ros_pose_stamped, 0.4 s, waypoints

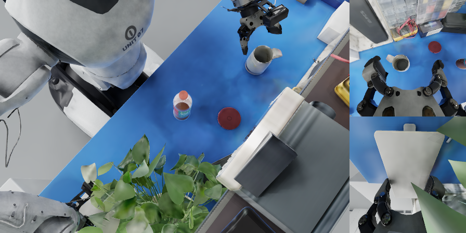R 266 -467 62, 0 0 -100, 100 2 0, 89. L 358 343 193, 80 -23 -56, -27 -96 0, 120. Camera 432 -190 1050, -15 18 -97, 76 65 0
right_pose: {position: {x: 0.2662, y: -0.4671, z: 0.0621}, orientation: {x: -0.699, y: -0.715, z: 0.002, w: 0.001}}
right_gripper: {position: 0.0889}
left_pose: {position: {x: 0.3578, y: 0.3432, z: 0.1933}, orientation: {x: 0.874, y: -0.121, z: 0.466, w: 0.064}}
left_gripper: {position: 0.1202}

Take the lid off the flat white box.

right_pose: {position: {x: 0.2252, y: -0.3110, z: 0.0619}, orientation: {x: -0.698, y: -0.716, z: 0.000, w: 0.001}}
right_gripper: {position: 0.0744}
